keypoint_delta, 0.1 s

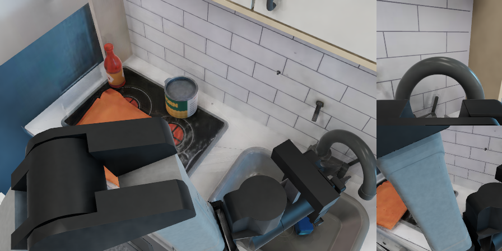R 240 523 267, 85 -7 52, 52 1 -85, 19. Camera 638, 0 82 57, 100 0 0

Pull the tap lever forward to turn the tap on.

R502493503500488499496488508
